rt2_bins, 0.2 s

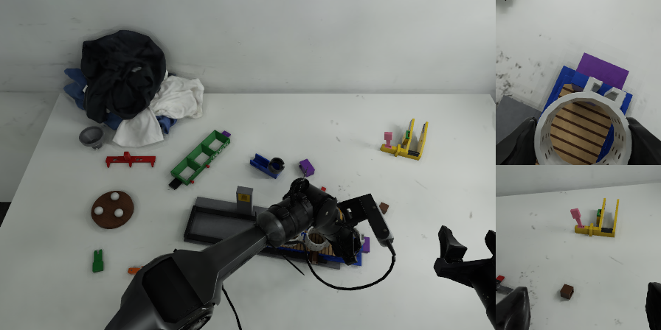R 235 -324 262, 90 -12 -41, -12 -99 1, 63. L 313 -189 85, 11 -50 -86, -98 -22 0, 47. Camera 18 25 774, 57 0 -82, 0 -100 0

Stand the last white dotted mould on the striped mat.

0 128 128 128 128 128 128 91 128 128 128 128 128 128 164
